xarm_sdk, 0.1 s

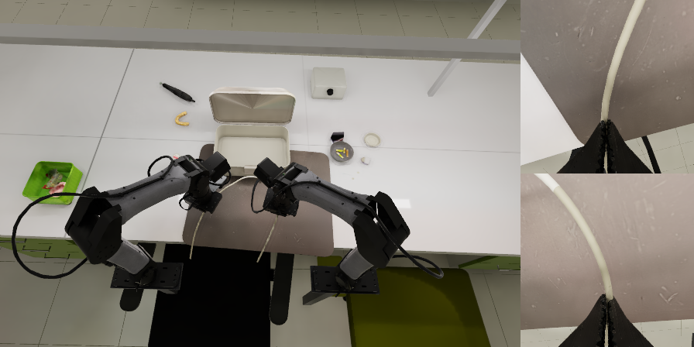R 197 -97 84, 4 5 -100, -24 -97 -6, 4. L 202 135 90, 2 0 -100, -42 -91 0, 4. Camera -145 -26 971, 47 -1 -88, 2 -100 2
right.set_servo_cartesian([197.3, -96.8, 84.0, -176.7, -1.5, -14.2])
right.set_gripper_position(34)
left.set_servo_cartesian([201.7, 135.1, 90.2, -179.8, -0.9, -25.1])
left.set_gripper_position(34)

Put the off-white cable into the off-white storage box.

right.set_servo_cartesian([204.0, -104.7, 147.3, -175.9, -3.3, -24.8])
right.set_gripper_position(0)
left.set_servo_cartesian([209.8, 129.7, 149.9, -181.4, -4.3, -10.5])
left.set_gripper_position(0)
